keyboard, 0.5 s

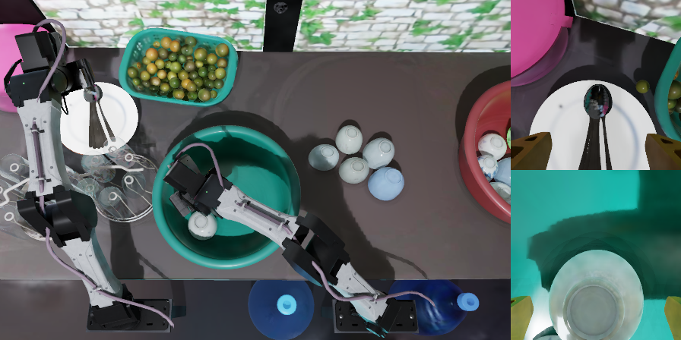R -158 1034 293, -26 90 33, 79 1 61, 89. L -455 854 532, -18 78 59, 95 -1 31, 62. Camera 1084, 0 95 32, 100 0 0

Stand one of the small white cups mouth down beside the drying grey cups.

R> d1 f14 s1 x1
